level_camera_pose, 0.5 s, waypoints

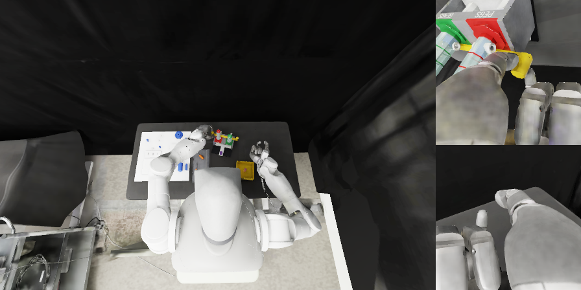R 282 1070 449, 27 -4 96, 73 -65 -23, 24, tips -40 -79 197, -37 -108 195, -19 -77 100, 0 -79 94, 19 -84 81. L -44 1166 560, 41 90 10, -25 0 97, 17, tips -40 85 193, -39 110 195, -17 76 101, 2 78 95, 22 81 85. Camera 1268, -1 93 37, 100 1 0
R570767362527496596573435477024t500500500i500500500m500500500r500500500l500500500 L489792390541590510475500597017t500500500i500500500m500500500r500500500l500500500

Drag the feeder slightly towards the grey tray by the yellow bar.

R570767362527496596573436477026t500499500 L488792388541591511474500596000
